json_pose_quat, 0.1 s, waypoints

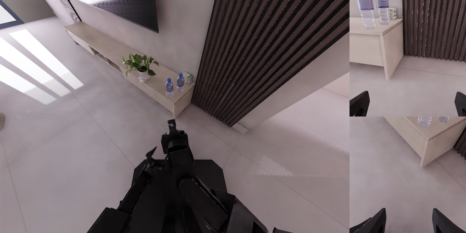R 380 38 278, 75 18 -64, 24 -97 0, 47. L 339 111 50, 88 -47 -8, -47 -88 0, 86. Base. Camera 220 24 713, 50 0 -87, 0 -100 0
{"right": {"position": [0.380, 0.038, 0.278], "rotation": [0.052, -0.899, -0.108, -0.420], "gripper": 0.047}, "left": {"position": [0.339, 0.111, 0.050], "rotation": [0.161, 0.714, -0.178, 0.658], "gripper": 0.086}, "base": [0.000, 0.000, 0.000]}

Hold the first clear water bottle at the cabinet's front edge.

{"right": {"position": [0.380, 0.037, 0.278], "rotation": [0.053, -0.900, -0.107, -0.419], "gripper": 0.048}, "left": {"position": [0.340, 0.111, 0.050], "rotation": [0.162, 0.714, -0.175, 0.658], "gripper": 0.087}, "base": [0.018, 0.006, -0.008]}
